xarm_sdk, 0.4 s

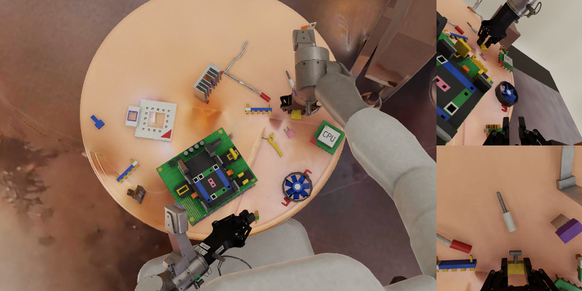R 429 -263 14, 0 0 -100, -34 -94 0, 23. L 218 -67 89, 39 -88 -25, -57 -45 68, 13. Camera 113 32 1304, 22 -7 -97, -30 -95 0
right.set_servo_cartesian([428.6, -263.0, 13.9, -179.9, -0.1, -19.7])
right.set_gripper_position(278)
left.set_servo_cartesian([217.6, -67.0, 89.0, 110.4, -43.1, 9.8])
left.set_gripper_position(152)

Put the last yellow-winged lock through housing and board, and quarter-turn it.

right.set_servo_cartesian([428.9, -262.3, 29.4, -180.0, -0.1, -19.7])
right.set_gripper_position(112)
left.set_servo_cartesian([242.5, -55.1, 159.8, 111.4, -44.5, 12.1])
left.set_gripper_position(146)
